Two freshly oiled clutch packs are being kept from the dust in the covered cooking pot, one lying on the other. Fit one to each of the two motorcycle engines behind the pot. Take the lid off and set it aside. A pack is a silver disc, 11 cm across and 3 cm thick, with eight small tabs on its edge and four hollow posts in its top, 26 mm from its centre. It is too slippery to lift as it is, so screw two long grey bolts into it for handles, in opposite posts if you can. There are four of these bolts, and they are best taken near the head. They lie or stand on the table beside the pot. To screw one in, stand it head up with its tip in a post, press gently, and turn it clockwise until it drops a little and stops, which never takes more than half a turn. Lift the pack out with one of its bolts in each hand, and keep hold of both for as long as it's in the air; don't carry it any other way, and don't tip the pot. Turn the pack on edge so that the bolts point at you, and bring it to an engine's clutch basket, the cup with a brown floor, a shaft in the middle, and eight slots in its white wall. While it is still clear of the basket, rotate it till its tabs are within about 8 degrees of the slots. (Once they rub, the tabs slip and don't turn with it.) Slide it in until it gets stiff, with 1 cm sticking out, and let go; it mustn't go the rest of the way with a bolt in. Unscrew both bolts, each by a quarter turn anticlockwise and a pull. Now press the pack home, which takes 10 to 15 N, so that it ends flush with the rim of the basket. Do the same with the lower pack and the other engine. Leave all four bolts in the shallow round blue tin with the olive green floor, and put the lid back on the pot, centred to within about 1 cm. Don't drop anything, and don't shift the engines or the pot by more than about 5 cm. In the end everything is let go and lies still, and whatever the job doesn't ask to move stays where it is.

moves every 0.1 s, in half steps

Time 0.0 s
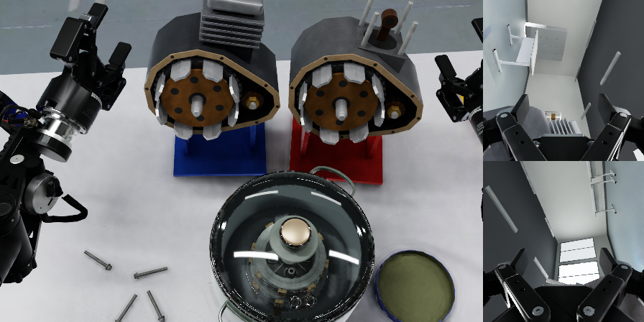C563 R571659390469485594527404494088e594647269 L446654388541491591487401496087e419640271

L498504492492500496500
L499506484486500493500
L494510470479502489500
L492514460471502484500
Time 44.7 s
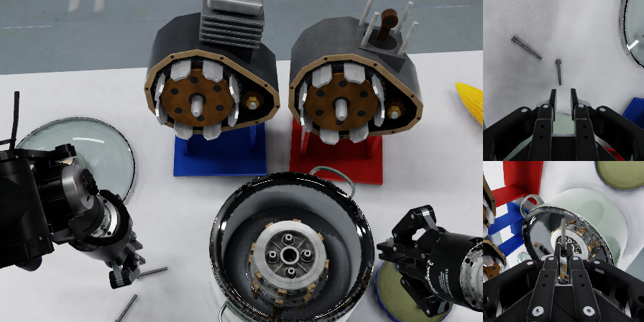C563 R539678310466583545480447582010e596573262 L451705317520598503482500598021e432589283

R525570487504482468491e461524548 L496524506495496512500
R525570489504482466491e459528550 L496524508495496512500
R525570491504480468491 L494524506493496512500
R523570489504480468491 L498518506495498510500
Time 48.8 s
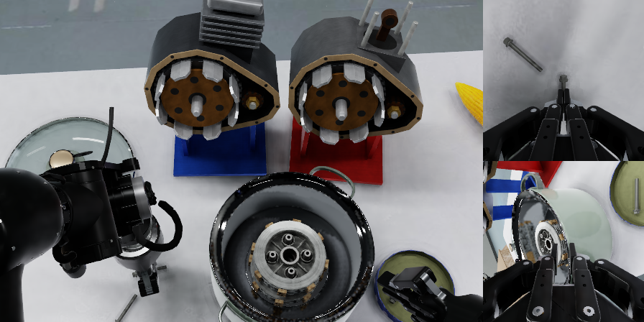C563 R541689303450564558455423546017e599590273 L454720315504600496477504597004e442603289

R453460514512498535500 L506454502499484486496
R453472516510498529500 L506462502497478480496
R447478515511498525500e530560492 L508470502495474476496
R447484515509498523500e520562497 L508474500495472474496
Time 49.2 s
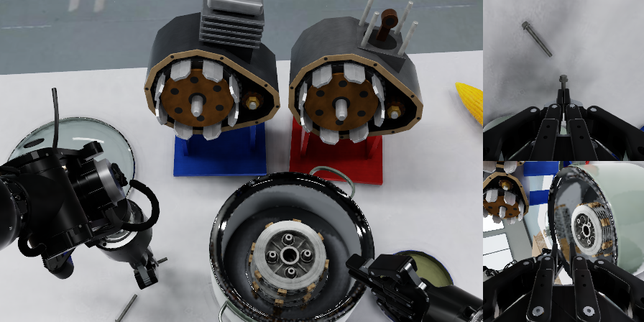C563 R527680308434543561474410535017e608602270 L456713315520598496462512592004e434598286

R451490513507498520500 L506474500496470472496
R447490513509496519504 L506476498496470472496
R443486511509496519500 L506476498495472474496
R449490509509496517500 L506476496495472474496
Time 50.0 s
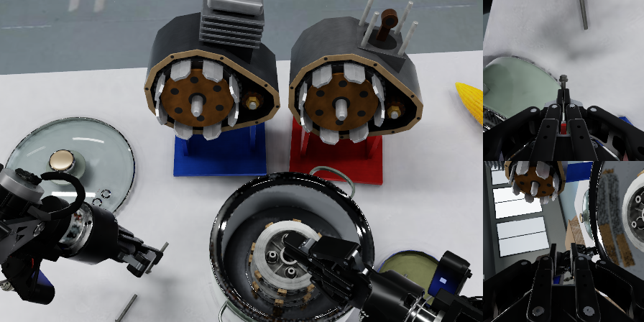C563 R505673312422517560495402520020e605623272 L460703314557582506437538568004e414600276

R454492496509494511500 L504474498493472474496
R456490496511494511500e488550495 L506470498494474472496
R458496496510492509500e488548493 L508468496494476472496
R462500494508494506500 L508468498494476472496e462520464
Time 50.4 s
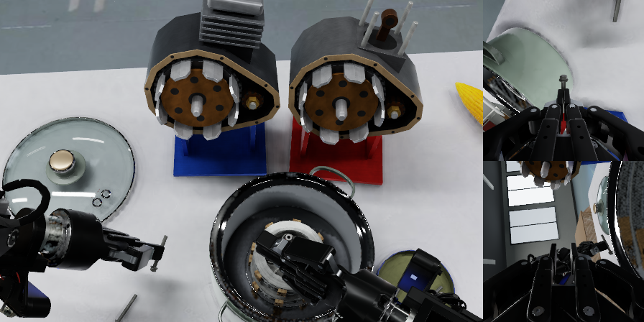C563 R496670312418507557500401511020e602631272 L462698313570569515435554553004e408601271

R464496494508494506500 L512464497492476470496e462522462
R464492492508494506500 L510462499490476467496
R468492494508494506500e493538488 L510462497492480468496
R468494492510494507500e497544482 L510464499492480470496
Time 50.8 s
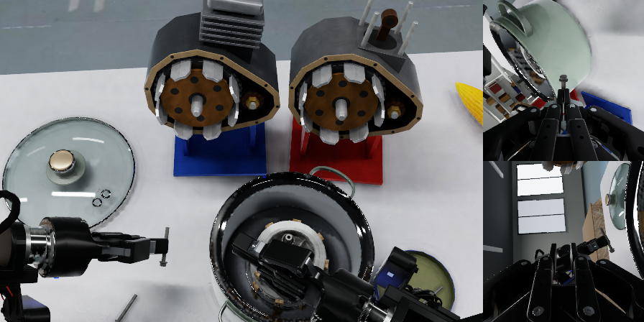C563 R489668310415499553504400504020e599636272 L465690313582553524443572539004e402605265

R476504495506496504500 L512462499492478470496
R472500493506494504500 L514460497492480468496e472528460
R472492495508494504500e489530489 L512462497490480467496e469538452
R476494495506496504500e495534482 L508462498490480467496
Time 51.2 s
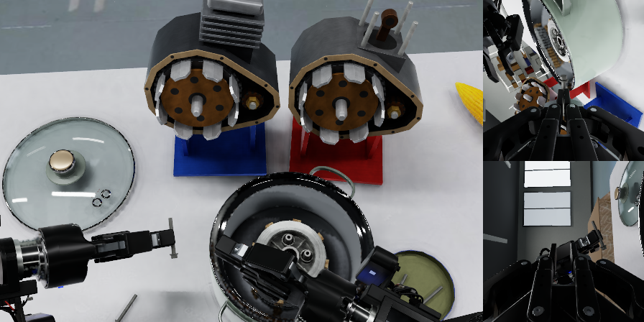C563 R483667309413494549506400499020e596642271 L469682313588534534456586526004e397610258

R486504495502498502500 L508462496490480467496
R486500495504498502500 L510460499490482467496
R486496497e497524484 L510462497492486470496
R492496498502498502500e503528478 L504476498495492480496
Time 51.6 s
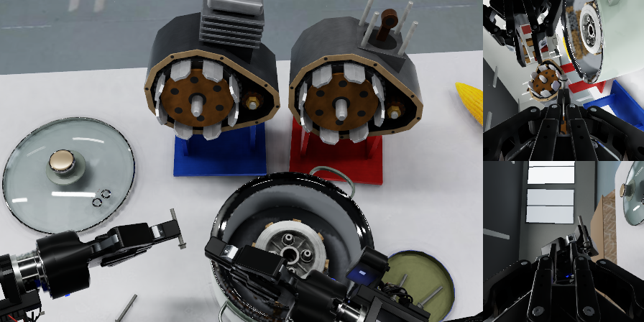C563 R480666308412492548508400496020e595646269 L472675313589517543474595516004e394617250

R496504498 L502482498495494484496
R496504500502500502500 L504478500495494484496
R494498500 L506478500495496484496
R494498498e501522482 L506482498497496486496
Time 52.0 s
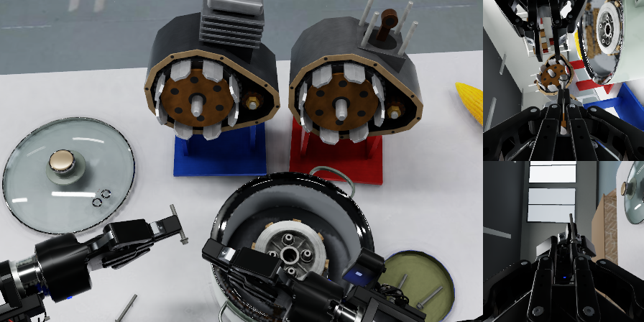C563 R479666308412490547508400495020e595649267 L473671313588509546485598511004e394621247

R494498498e503524478 L504486500499496490496
R500504498 L506486498499498490496
L506482500499498488496e499522482
L506482498497498488496
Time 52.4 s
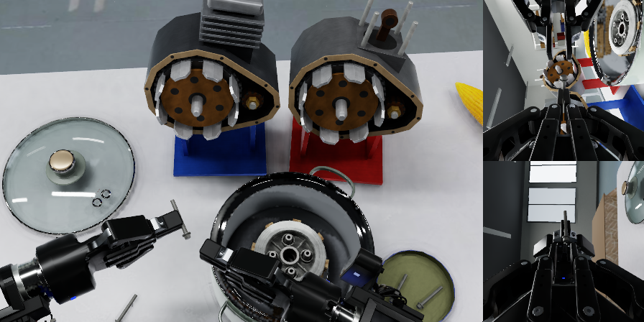C563 R479667308412490547509400496020e595651264 L474668314587502549492599509004e394625245

Re503514484 L502490498498498494496
Re503514484 L502494498
R502504498 Le501510490
Le501510490
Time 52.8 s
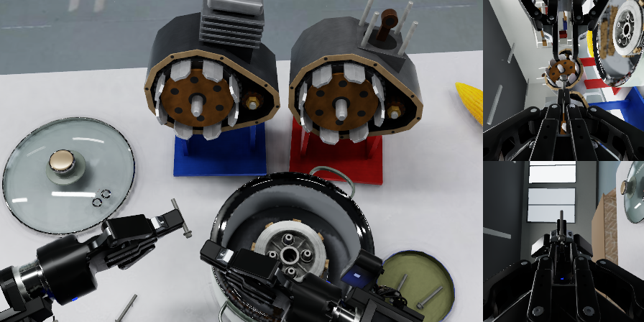C563 R479667308412491547509400496020e595653263 L474667314587501550494599508004e394626243

R500496502
hold
hold
hold
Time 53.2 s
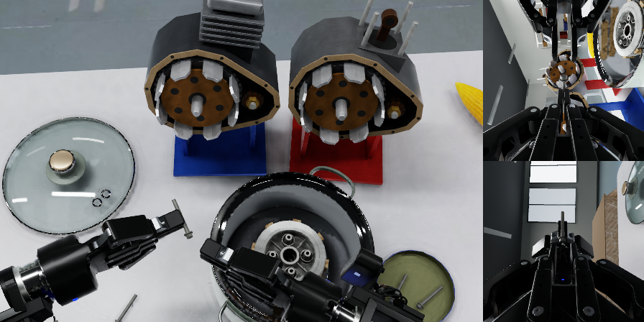C563 R479667308412490547509400496020e596653263 L474667314587501549494599508004e394626243

hold
hold
hold
hold
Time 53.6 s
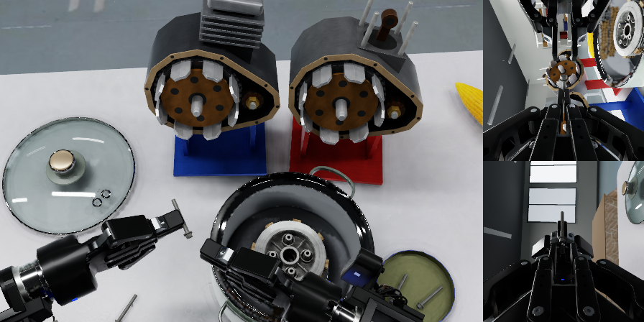C563 R479667308412490547509400496020e595653263 L474667313587501549494599509004e394627243

R490498507502496500500
R483496513
R487494513
R487496509
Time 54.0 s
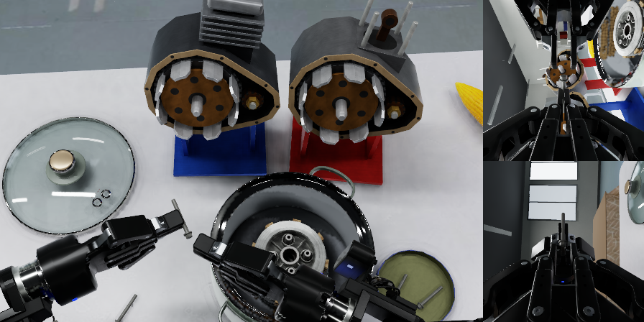C563 R477666310412490546509401495020e593653264 L474667313587501549494599509004e394627243

R487496509e490510495
R485496509e488512495
R488502507
R492500506
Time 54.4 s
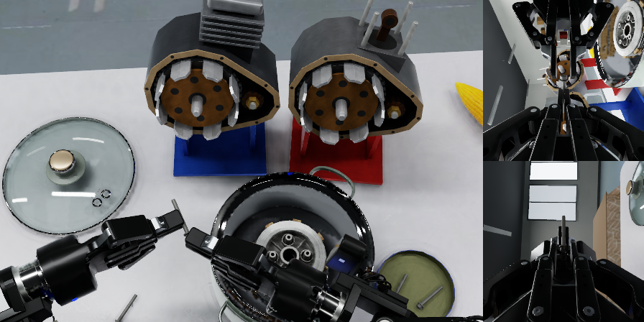C563 R474666311412490546509401495020e591654264 L474667313587501549494599509004e394627243

R492498506
R490498507
R492498506500498500480
R496498502500498500480
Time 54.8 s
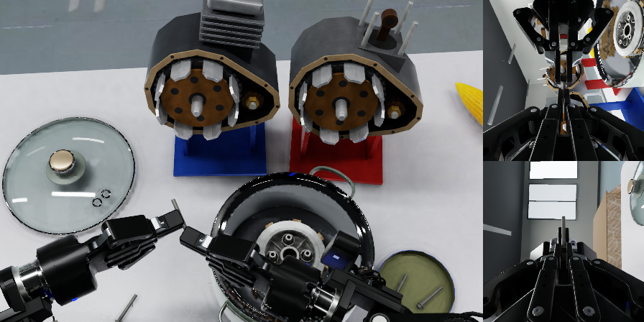C563 R473665312411490545509401495010e590654264 L474667314587501549494599509004e394627243

R500500502500500500491e500506494
R500500502500500500491e500506494
R500500500500500500491
hold
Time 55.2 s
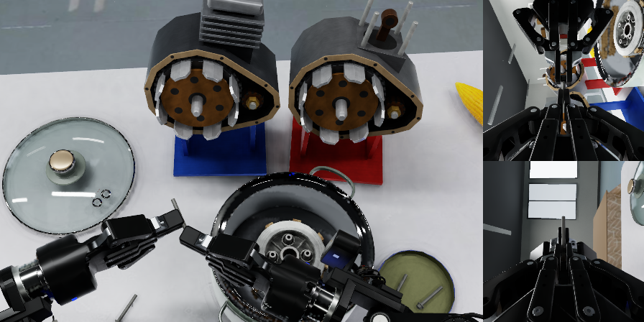C563 R473665312411490545509401495010e590655264 L474667314587501549494599509004e393627243

hold
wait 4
L500502500500500500518
L500502500500500500518
L500500500500500500513
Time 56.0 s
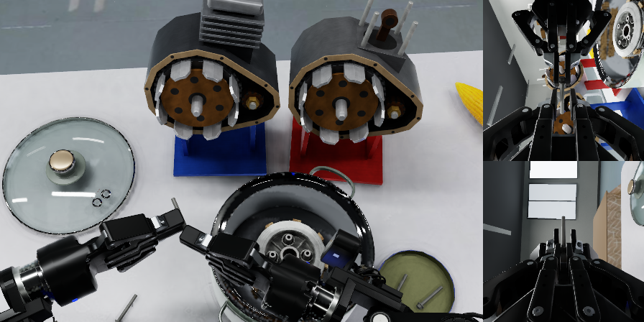C563 R473665312411490545509401495010e590655264 L474667313587501549494599508020e393627243

hold
hold
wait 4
L484498493
L469498486
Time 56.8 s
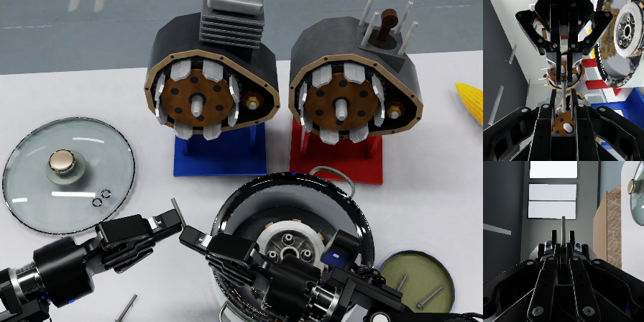C563 R473665312411490545509401495010e590655264 L472667312587501549495599509021e393626241

R506504502492502498491 L457504482504502508500
R512506503486502497491 L455508480507504512500
R524508505476504495491 L469512486513506521500
R530512506466506490491 L484516495519508527500
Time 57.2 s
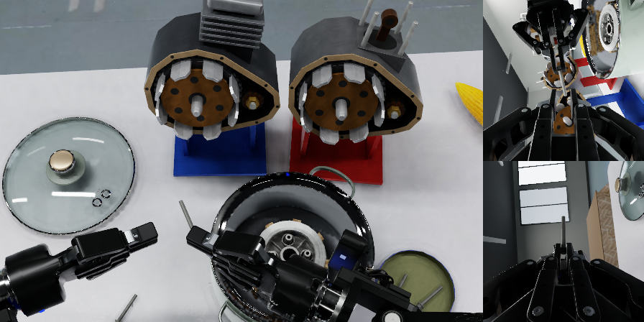C563 R475667313412500547505401510010e593653263 L465669309589508545483597517021e392627235

R534510506465506488491 L492512498520512531500
R534510508466504490491 L494508500522514529500
R534510508468506490491 L494510500522514529500
R534510508467506488491 L494510500522512529500
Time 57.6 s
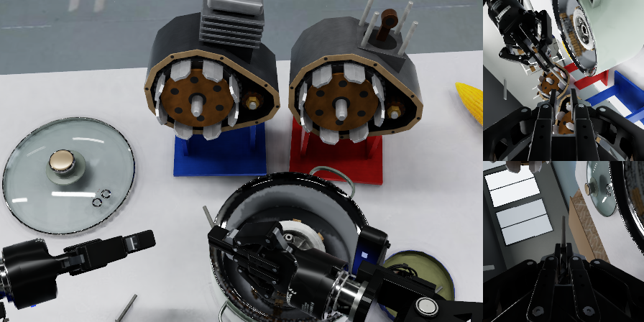C563 R482671314415520548499407536010e599649263 L463672309590521539465587534021e391624236

R532508506466504490491 L494510500522512531500
R532508508468504490491 L496508498520512531500
R532510508466506490491 L494508498522512531500
R532508508466506490491 L494510498522514529500
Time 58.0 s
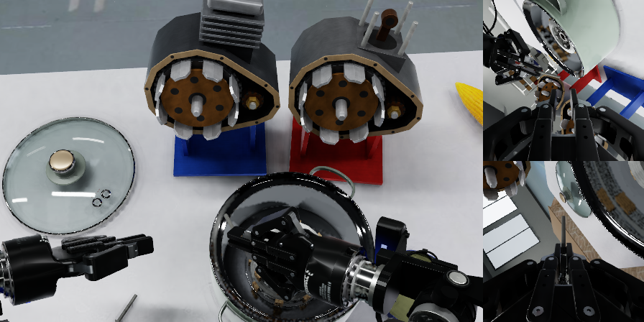C563 R489674314418538544494419559010e603644264 L462675308586536535450571550021e391620236

R532508508467504488491 L494510498520514529500
R532508508467504488491 L494510498522514529500
R531506512468506490491 L494512498523516527500
R533508512468506490491 L494514496523518525500
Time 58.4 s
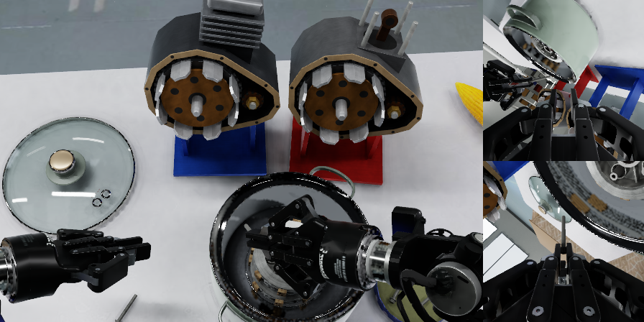C563 R495677314423554534491438578010e604639266 L460678308582548533444550566021e390617237

R533510512467506488491 L494514498523518525500
R533508512467508488491 L494514496523520525500
R529506512468506490491e499450526 L494512496523520523500
R529506512470506490491e497444526 L494512496523520523500
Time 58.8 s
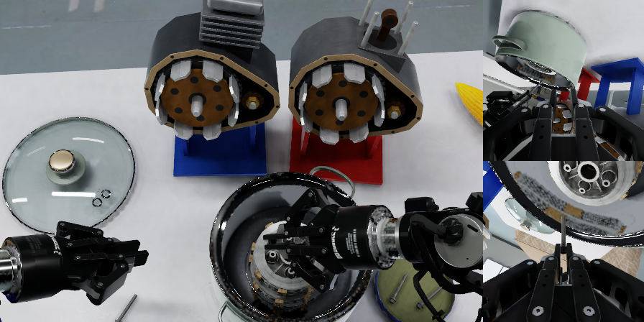C563 R501681314429567520490462592010e604633270 L458681308576557530447528580021e390615237

R531500518474506491491 L494514496523520523500
R525502513474504493491 L494514498523520523500
R522506509476504493491 L494516496523522523500
R520504509478504493491e487444523 L494514496523522523500
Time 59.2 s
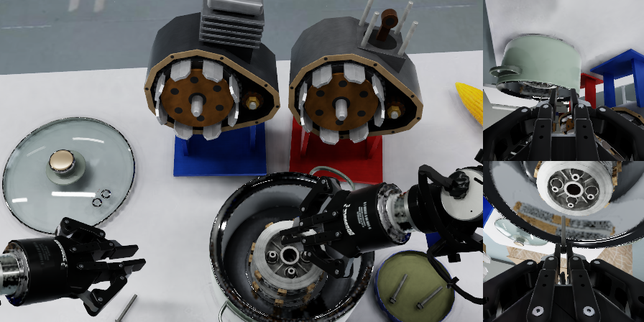C563 R506683315433573510491478597010e603627273 L456684308571564529456508590021e390614237

R518502509480504493491e485428525 L494514498521522521500
R519492521486504493491 L494514498521524521500e501486510
R513492517490502495491 L494516498521526521500e501486512
R509492515492502496491 L492516500521526519500
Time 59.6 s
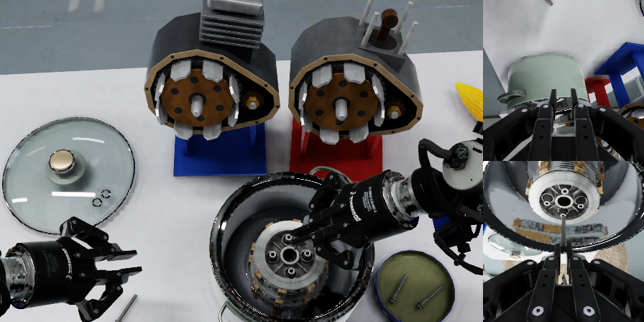C563 R510685316436577501493493599010e599614277 L454687308565570528473487595021e390613239

R506494508492502496491 L492516500521526519500
R505494510494502498491 L492518498519528519500
R502494506 L496516498519528517500
R498492508e482470505 L494516500519528517500
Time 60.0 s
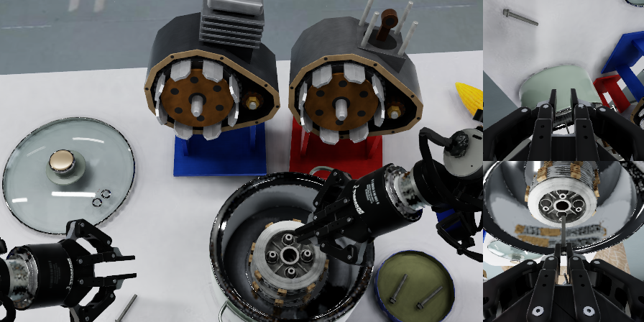C563 R512685316438578497494499600010e595605279 L452691308560576526499469595021e391613240

R496494504e484476503 L494516500519528517500e503490514
R498492506 L494518498517528517500e503490516
R498496504 L490516499517530519500
L490516501517530517500
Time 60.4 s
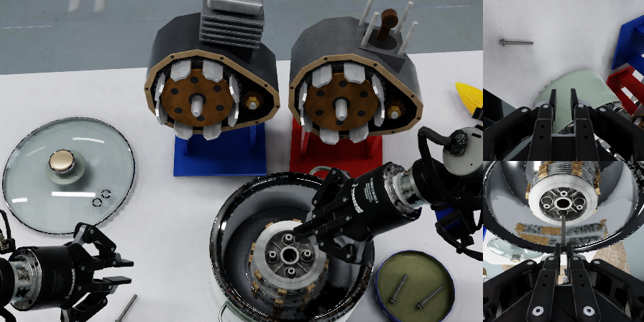C563 R511684316438578497494498600010e593602280 L451694308556579524520459589021e391612242

L494516500513532517500
Re488484503 L494516500513532517500
Re486482503 L496516502513532517500
R498494504 L494518500513532517500e507492520
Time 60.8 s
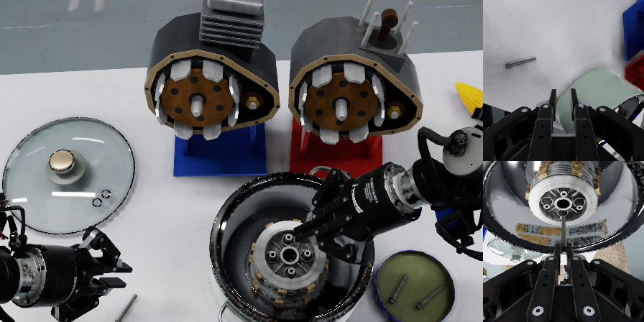C563 R511684316438578497494498600010e592600280 L449697308550585519549455575021e392613245

L494516500511532515500e507490522
L492514502511532517500
L494514502511532517500
L496514498509534515500
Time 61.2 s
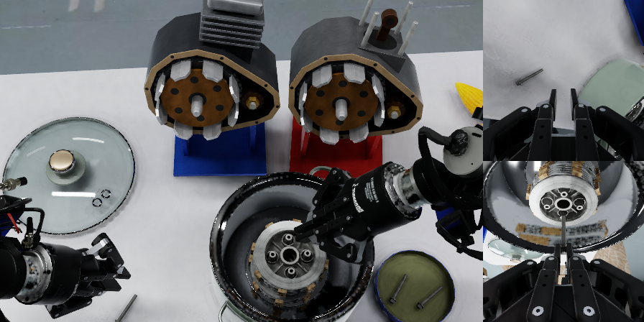C563 R512684316438578497494499600010e592600280 L448700308544589514570456556021e393612249

Re486484501 L494514498505534514500
Re486484503 L494514500503534516500e512492531
L494514500505536516500e514490535
L494510502505536516500
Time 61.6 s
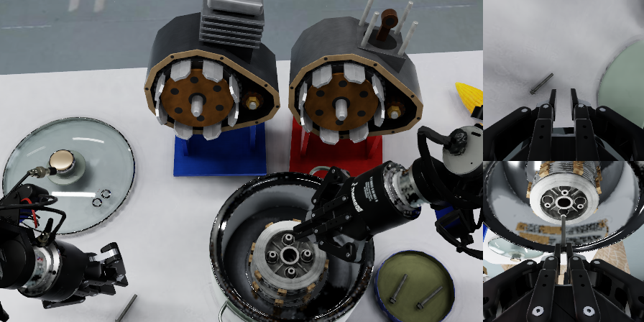C563 R511684317437578497494498600010e591598280 L447703307536593507587464535021e395612254

L494512502503534516500
L494512502503536516500
L494512500503536516500
L494514500503536516500e518488533
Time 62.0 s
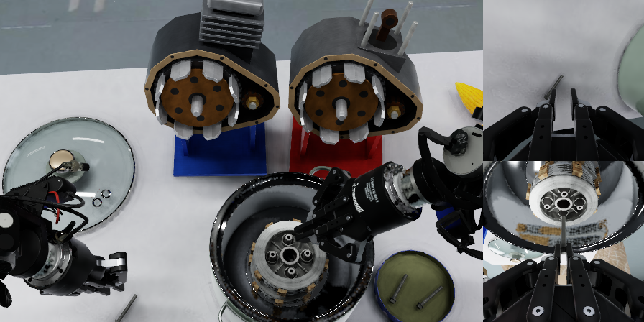C563 R512684316438578497494499600010e590598280 L446706307525597501596475510021e398613259

Re488488501 L496514498503536516500e520484535
Re486486501 L494510502503536516500
L496510502503534516500
L494512500503534516500
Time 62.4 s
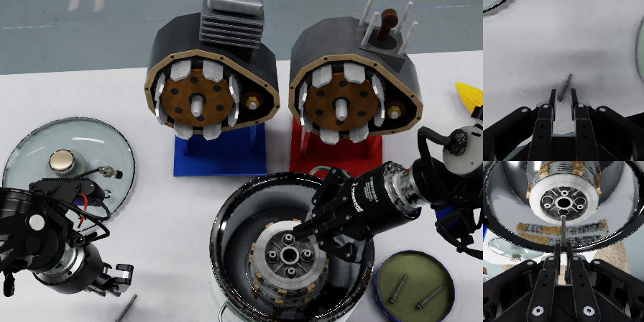C563 R511684317438578497494498600010e589596280 L445709306513599498598487484021e402611265

L494514498503536516500
L496514498501536514500e524486529
L500508498500522508500e521478525
L496504504503520510500
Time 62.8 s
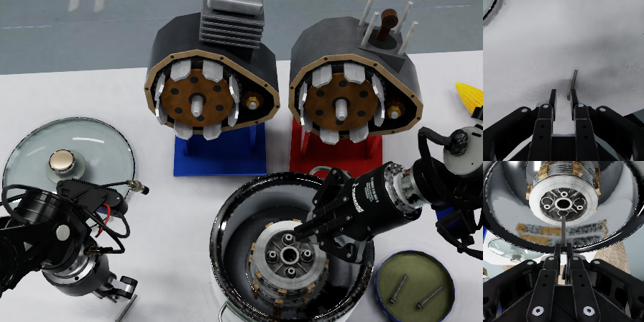C563 R512684316438578497494499600010e589596280 L444711305503600497593496464021e405610269

L494508504505528514500
Re490490501 L500508496502522508500
Re488490501 L502506496500516506500
L496506498500518508500e521482519
